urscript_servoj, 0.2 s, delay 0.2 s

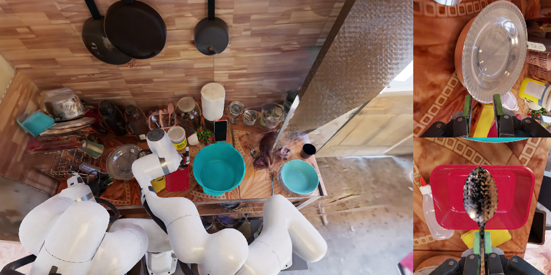R joints -57 -63 94 -109 66 102 105, 333 222 164, 0 0 -100, -100 -8 0, 8. L joints -6 -17 67 -158 -50 144 41, 301 545 132, 61 -29 -74, 66 -32 68, 32. Camera -91 28 1210, 49 0 -87, -5 -100 -2
servoj([-0.9866, -1.0993, 1.6364, -1.9032, 1.1449, 1.7770, 1.8386]) # right
rq_move(233) # right
servoj([-0.1041, -0.3004, 1.1652, -2.7584, -0.8661, 2.5098, 0.7086]) # left
rq_move(166) # left

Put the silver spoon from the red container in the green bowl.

servoj([-0.9678, -1.0925, 1.6145, -1.9386, 1.1353, 1.7742, 1.8193]) # right
rq_move(255) # right
servoj([-0.0988, -0.3078, 1.1271, -2.7675, -0.8467, 2.5246, 0.6931]) # left
rq_move(165) # left
